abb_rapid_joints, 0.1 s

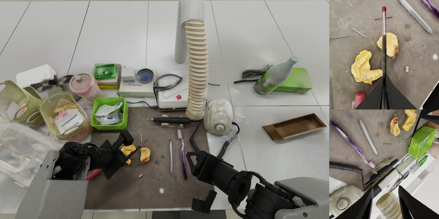R joints -34 -40 86 129 72 -25 59, 323 68 169, 49 46 -74, 23 75 61, 40. L joints -26 30 9 -116 -29 46 79, 330 300 74, 9 -41 -91, -76 -62 20, 5. Camera 274 157 633, 41 0 -91, -1 -100 0
T_ROB_R: MoveAbsJ [-33.6,-40.5,86.0,129.3,71.9,-24.6,58.5], vmax, fine, tool0;
T_ROB_R: g_MoveTo 40.2;
T_ROB_L: MoveAbsJ [-26.4,30.1,8.5,-116.1,-28.9,45.9,79.3], vmax, fine, tool0;
T_ROB_L: g_MoveTo 4.5;

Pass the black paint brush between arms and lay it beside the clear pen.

T_ROB_R: g_MoveTo 41.6;
T_ROB_L: MoveAbsJ [-26.0,25.3,6.6,-118.7,-26.6,49.5,80.3], vmax, fine, tool0;
T_ROB_L: g_MoveTo 0.0;
